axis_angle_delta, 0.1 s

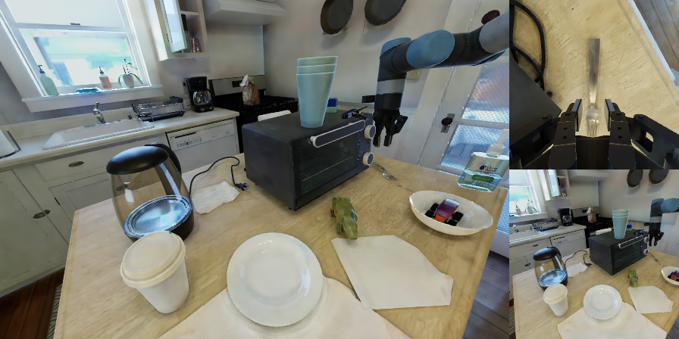R 595 -323 98, -13 11 -99, -63 -78 0, 27. Camera 379 412 351, 70 -54 -47, -63 -77 -7

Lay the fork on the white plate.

position: -0.6 0.6 -4.4; rotation: 0.02 0.02 -1.00 1.0; gripper: 2.7
